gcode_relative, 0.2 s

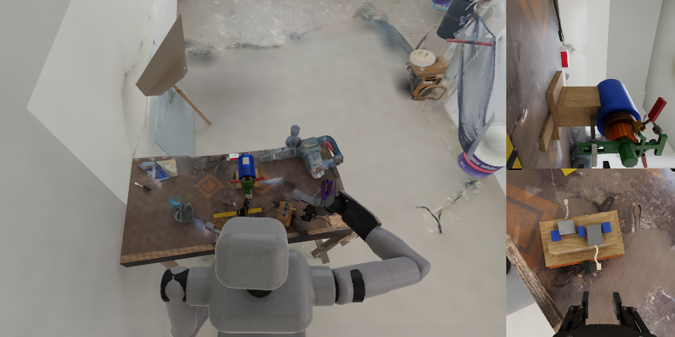R 381 -208 51, 22 34 -91, 90 -44 5, 30. L 425 63 83, 97 -25 0, 0 1 100, 24. Camera -120 -3 1292, 52 3 -85, 1 -100 -3

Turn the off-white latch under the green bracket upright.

T1 G91 G1 X-6.1 Y22.6 Z-11.5 A-1.8 B3.4 C8.8 S30.3
T2 G91 G1 X6.3 Y-1.4 Z-0.1 A0.2 B-0.1 C-0.2 S24.4
